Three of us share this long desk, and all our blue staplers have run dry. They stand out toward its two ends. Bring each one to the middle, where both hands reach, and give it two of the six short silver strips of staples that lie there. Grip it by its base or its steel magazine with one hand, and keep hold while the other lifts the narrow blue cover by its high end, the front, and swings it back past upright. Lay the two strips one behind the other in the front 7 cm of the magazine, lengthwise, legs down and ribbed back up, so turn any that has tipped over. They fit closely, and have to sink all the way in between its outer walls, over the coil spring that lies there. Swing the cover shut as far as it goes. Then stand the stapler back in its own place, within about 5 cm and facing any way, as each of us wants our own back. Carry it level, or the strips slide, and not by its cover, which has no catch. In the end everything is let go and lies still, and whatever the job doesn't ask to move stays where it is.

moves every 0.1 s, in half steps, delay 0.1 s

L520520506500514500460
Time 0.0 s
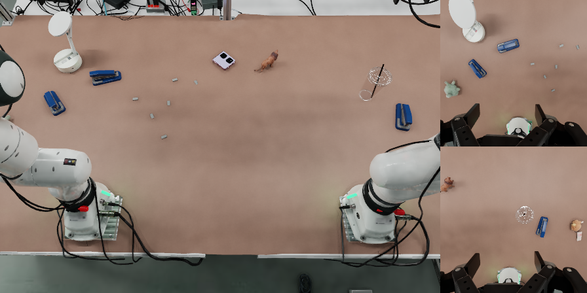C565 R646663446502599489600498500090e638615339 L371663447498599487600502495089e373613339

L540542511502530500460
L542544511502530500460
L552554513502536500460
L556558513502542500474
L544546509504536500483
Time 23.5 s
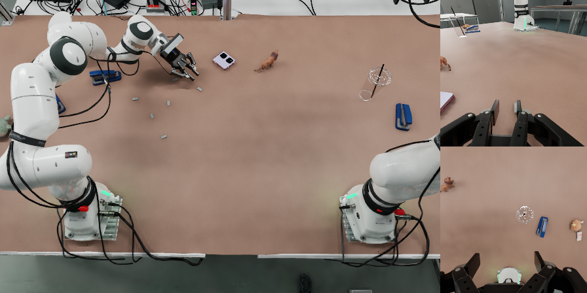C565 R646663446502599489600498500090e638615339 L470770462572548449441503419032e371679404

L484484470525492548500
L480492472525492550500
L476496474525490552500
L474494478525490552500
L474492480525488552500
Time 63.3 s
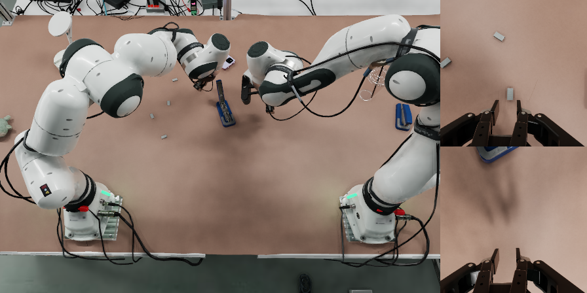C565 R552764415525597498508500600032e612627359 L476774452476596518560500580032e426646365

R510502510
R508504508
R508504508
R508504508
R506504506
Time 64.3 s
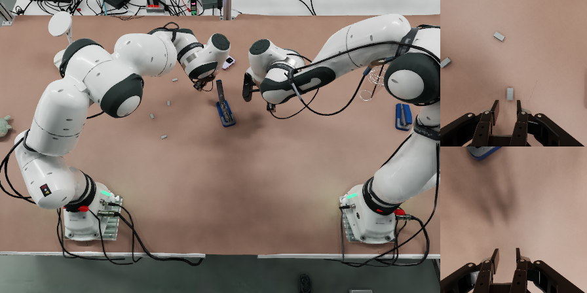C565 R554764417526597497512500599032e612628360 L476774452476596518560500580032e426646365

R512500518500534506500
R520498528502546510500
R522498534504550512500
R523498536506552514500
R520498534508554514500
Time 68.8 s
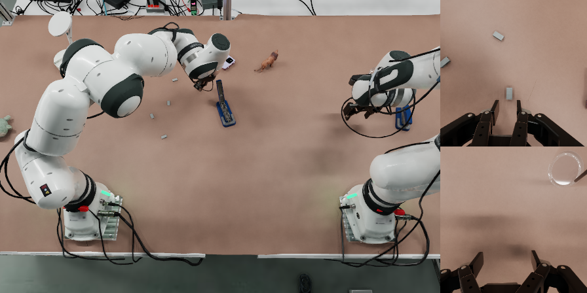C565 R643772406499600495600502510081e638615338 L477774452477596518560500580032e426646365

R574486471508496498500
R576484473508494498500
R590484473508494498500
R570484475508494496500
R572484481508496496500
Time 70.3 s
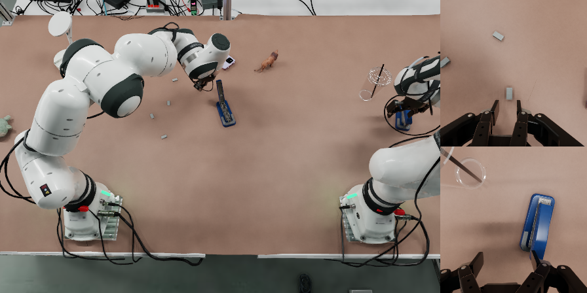C565 R684767407500600500600500498081e646616339 L477774452477596518560500580032e426646365

R556500533500516500500
R550500529500516500500
R542502525498516500500
R536500521498516500500
R532500520500514500500
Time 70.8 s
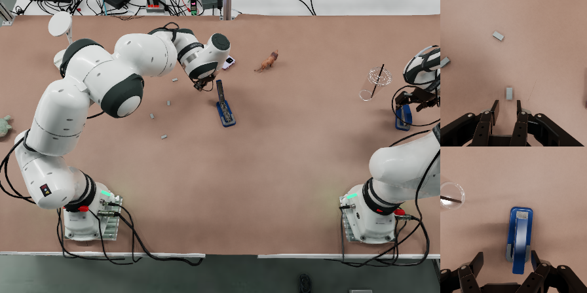C565 R694766414500600500599500487081e648617345 L477774452477596518560500580032e426646365

R528500516500512500500
R524500510500510500500
R520500508500510500500
R518500506500508502500
R518500506500508502500
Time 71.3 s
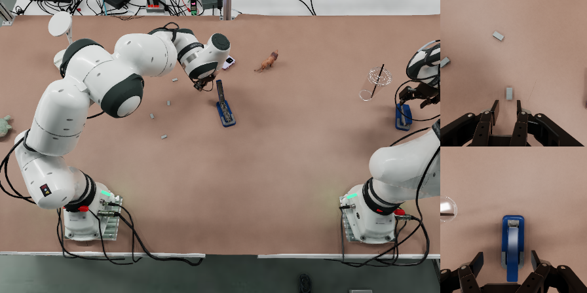C565 R698765418500600500598500481081e649619348 L477774452477596518560500580032e426646365

R520502506500508500500
R516502502500506500500
R510504498
R506504494
R504504492
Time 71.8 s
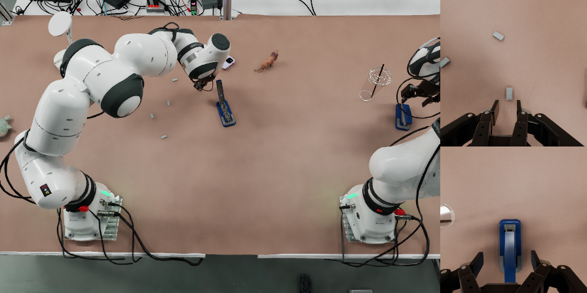C565 R700765420500600500598500478081e650619350 L477774452477596518560500580032e426646365

R504502492
R504502494
R500502496
R498502498
R494500498
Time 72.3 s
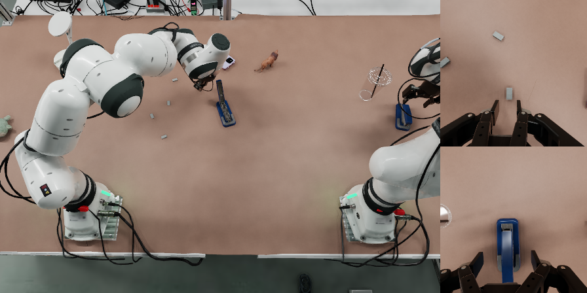C565 R701765419500600500597500477081e650620350 L477774452477596518560500580032e426646365

R494500500
R496500498
hold
hold
hold
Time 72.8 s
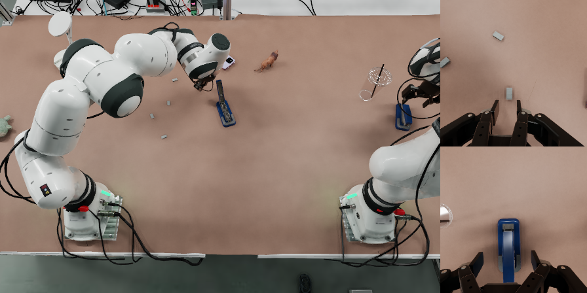C565 R701765419500600500597500477081e650620350 L477774452477596518560500580032e426646365

hold
hold
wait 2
L488498504498516500500
L478498508498532500500
L470498512500544500500
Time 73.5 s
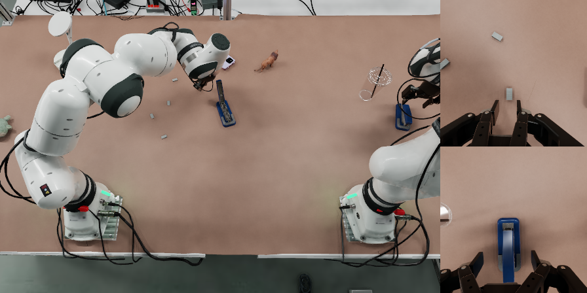C565 R701766419500600500597500477081e650620350 L476774452477596518563501578032e425646365

L462498511502550500500
L458494505502554500500
L458490499502556500500
L460488495502556498500
L462486495502556498500
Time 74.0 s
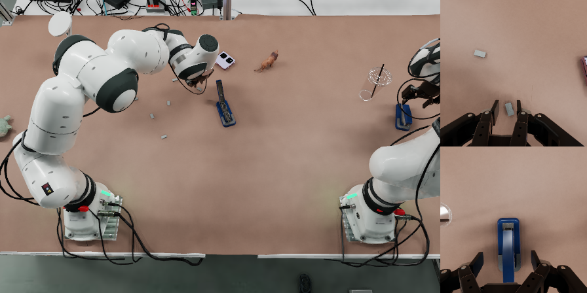C565 R701766419500600500597500477081e650620350 L471776457483596524584502555032e422644367

L462488493502558498500
L462488493502558498500
L464488491502558498500
L464488491500556498500
L466488488500556498500
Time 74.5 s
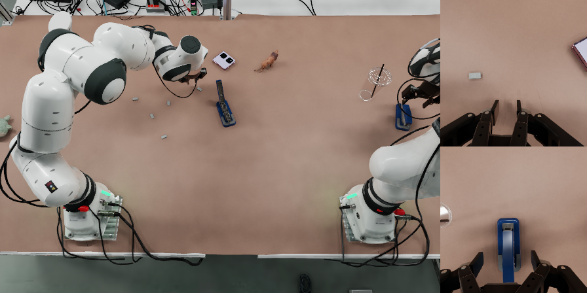C565 R701766419500600500597500477081e650620350 L464776460492596528597501522032e415639369

L468488490500556498500
L468488490502558498500
L468488488502558498500
L470488488502558498500
L470488488502556498500
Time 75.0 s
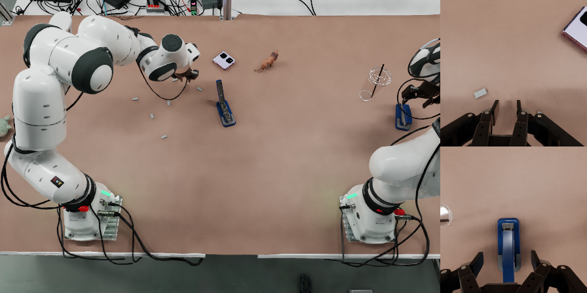C565 R701766419500600500597500477081e650620350 L457776463502596528599501488032e406637373

L470486488502556498500
L472486488502556498500
L472486488502558498500
L472486490502558496500
L472486490502556496500
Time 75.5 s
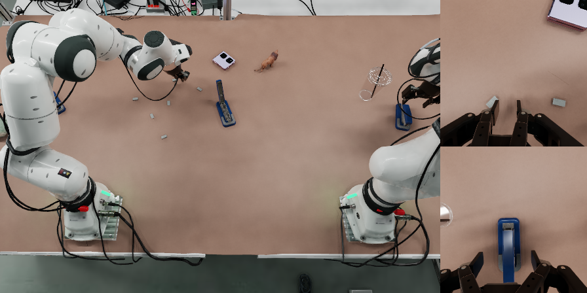C565 R701765419500600500597500477081e650619349 L450776465512596525589501454032e394637379

L474488492502556496500
L476492492502554496500
L480498492500554498500
L492502488500538498500
L496504490500536496500
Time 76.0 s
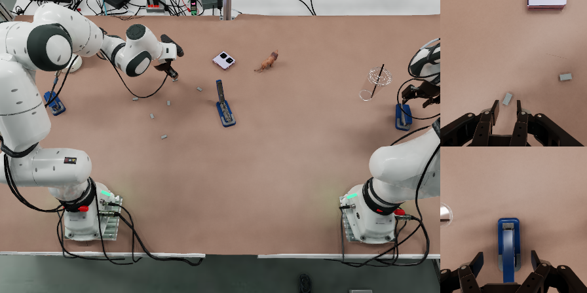C565 R701765419500600500597500477081e650619349 L442774467520596520568501427032e380637382

L500504490500534498500
L500502490498534498500
L504500494500524498500
L504498500500524496500
L504500500500526496500
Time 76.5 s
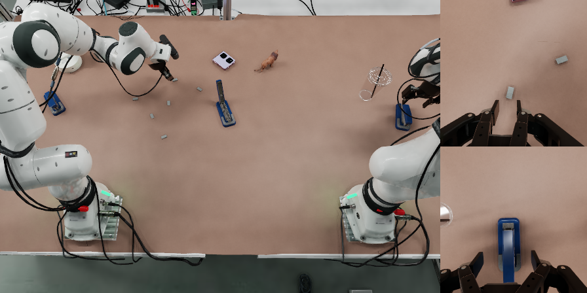C565 R701765419500600500597500477081e650619349 L439774466523596515553501415032e372638384

L502500502500528498500
L500500504500526496500
L504500502500518496500
L512500500500512496500
L516500498500506498500
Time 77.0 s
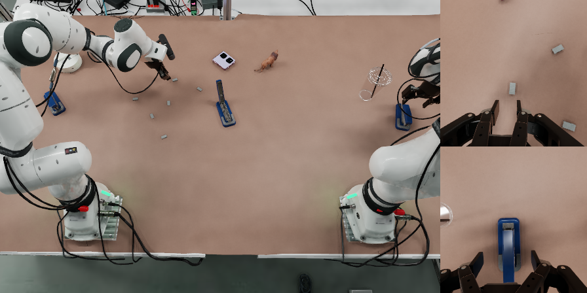C565 R701765419500600500597500477081e650619349 L436774467526596512540500408032e366640385

L518500496
L518498496
L516498496
L514498498
L508500498
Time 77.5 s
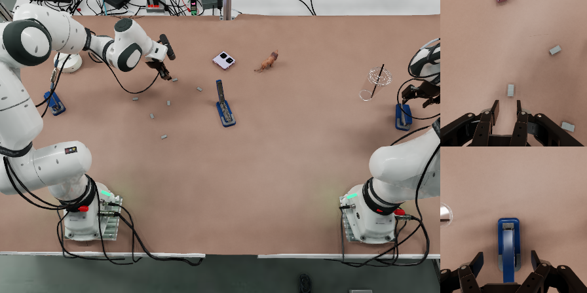C565 R701765419500600500597500477081e650619349 L438774467527596511538500408032e366641386

L502502500
hold
hold
hold
hold
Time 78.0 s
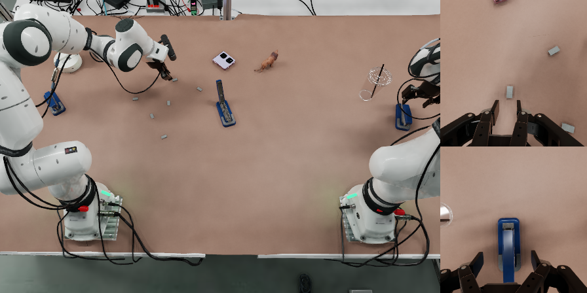C565 R701765419500600500597500477081e650619349 L438774467527596511538500407032e365641386

hold
hold
hold
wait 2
L506508502500504500507
L514518506500506500507
